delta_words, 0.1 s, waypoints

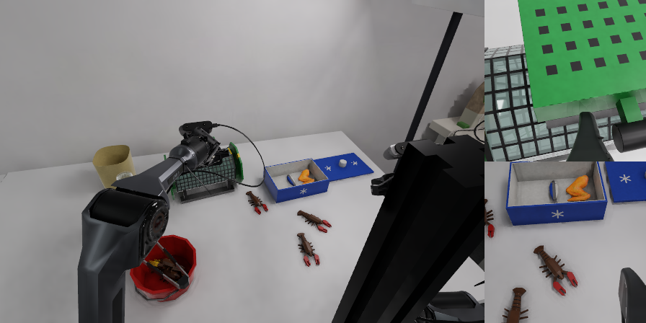R 315 408 461, -19 61 77, 97 0 24, 17. L -114 485 652, -11 70 70, 99 -1 16, 47. Camera 650, 0 60 80, 100 0 0

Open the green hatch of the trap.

R right 0 tipleft 1 open 1 L right 1 down 4 away 3 tipaway 0 close 6
